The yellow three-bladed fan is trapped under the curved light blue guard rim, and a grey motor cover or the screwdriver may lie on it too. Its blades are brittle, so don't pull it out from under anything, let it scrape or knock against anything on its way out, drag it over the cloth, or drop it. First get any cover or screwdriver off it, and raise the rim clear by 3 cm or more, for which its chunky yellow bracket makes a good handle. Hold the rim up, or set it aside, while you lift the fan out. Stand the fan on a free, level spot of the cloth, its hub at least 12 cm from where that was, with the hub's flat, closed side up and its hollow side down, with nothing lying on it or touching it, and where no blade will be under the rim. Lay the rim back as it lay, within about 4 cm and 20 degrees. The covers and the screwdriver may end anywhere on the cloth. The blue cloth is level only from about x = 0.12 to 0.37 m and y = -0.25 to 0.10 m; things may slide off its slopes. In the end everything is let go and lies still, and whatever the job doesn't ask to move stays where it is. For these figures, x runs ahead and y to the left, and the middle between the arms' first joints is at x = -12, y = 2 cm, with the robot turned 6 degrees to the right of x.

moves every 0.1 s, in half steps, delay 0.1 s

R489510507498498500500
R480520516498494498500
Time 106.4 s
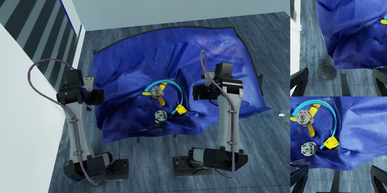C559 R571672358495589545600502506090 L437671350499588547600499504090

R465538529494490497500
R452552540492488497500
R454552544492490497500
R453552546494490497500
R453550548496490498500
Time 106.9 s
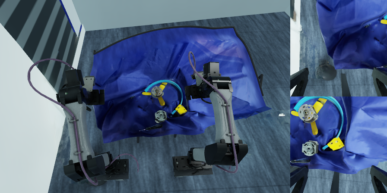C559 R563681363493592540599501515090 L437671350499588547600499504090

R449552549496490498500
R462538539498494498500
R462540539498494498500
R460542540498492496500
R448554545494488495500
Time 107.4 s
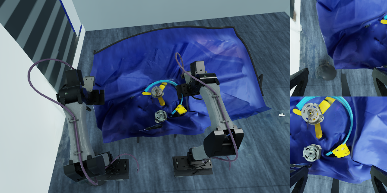C559 R554690371492593536597499524090 L437671350499588547600499504090

R461546534494492495500
R461544534496492496500
R460540538498490496500
R448550545496486496500
R458540536496490498500
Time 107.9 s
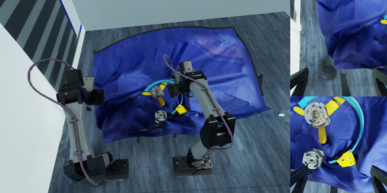C559 R546700377491595531595498531090 L437671350499588547600499504090

R458532540498490496500
R455526546502488496500
R445534555500484496500
R456530540498488496500
R456534538498486496500
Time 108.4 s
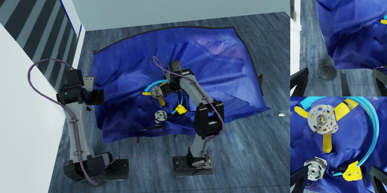C559 R537710385492596527592497539090 L437671350499588547600499504090

R454532540499484494500
R445540549499482494500
R456534538499484494500
R463534531499486494500
R467524527498486496500
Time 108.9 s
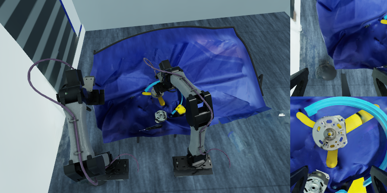C559 R528719392492597523589496546090 L437671350499588547600499504090

R465522531500488496500
R466524525498488496500
R472524517496488496500
R479516514496490496500
R483512510496492496500
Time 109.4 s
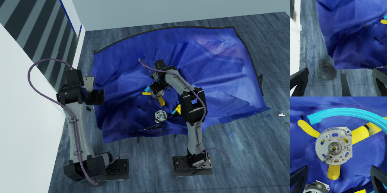C559 R522724398492597523586495552090 L437671350499588547600500504090

R485512505496492496500
R486514503494492495500
R486516501494492495500
R486516503494492495500
R488514499494494495500
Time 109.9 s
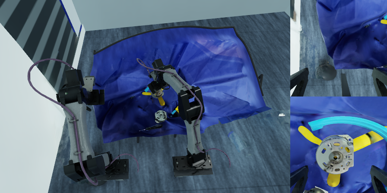C559 R520725400492597523584494553090 L437671350499588547600500504090

R490510495494494495500
R495508493494496495500
R497506492494496495500
R497506494494496495500
R497506492494496495500
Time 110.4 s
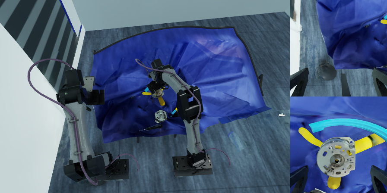C559 R519726401492597523584494554090 L437671350499588547600500504090

R497506494496498498500
R499506492
R500502496
hold
hold
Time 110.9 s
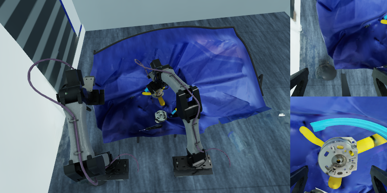C559 R519726400493597521583494556090 L437671350499588547600500504090

R500508500
R500516500498498502500
R500532498
R500542496496498504500
R502544498
R500538502
R497532506
R497528506
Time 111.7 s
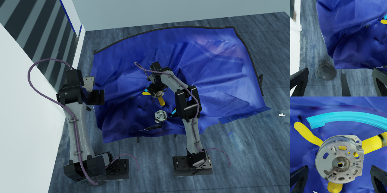C559 R519732399494598519582494557090 L437671350499588547600500504090

R500528504
R500526502
R500526502
R500526504
R500522502
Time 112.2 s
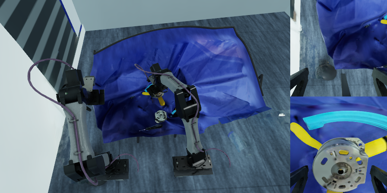C559 R519735399493598520582494557090 L437671350499588547600500504090

R500518502
R500514500
R500512500
R500512500
R502510498
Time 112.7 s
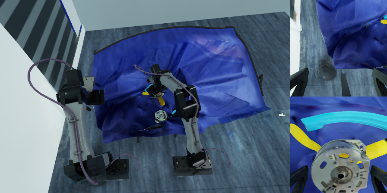C559 R518737400493598520582494557090 L437671350499588547600500504090

R500508498
R500506500
hold
hold
hold
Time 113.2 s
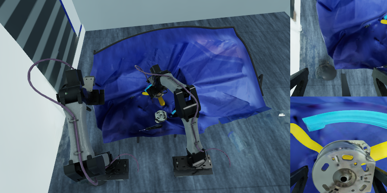C559 R518738399491598520582496557090 L437671350499588547600500504090

hold
hold
hold
R500500498498500500495
R500500498498500500495
R500500498498500500490
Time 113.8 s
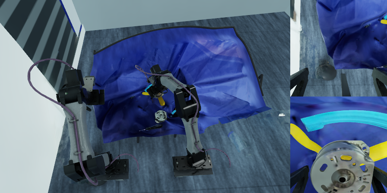C559 R518738400491598519582496557087 L437671350499588547600500504090

R500496500500500500490
R500496500500500500490
R500494500500500500490
R498496500500500500490
R498494502500500500495
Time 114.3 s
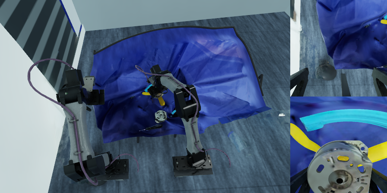C559 R518738400492598519582496557074 L437671350499588547600500504090

R498494502502500500495
R498494502502500500495
R498496504502500500505
R498496504
R498496504
R498496504
R498496504
R500496502
R500496502
hold
R500484500
R502470500
R508442501
R514420497
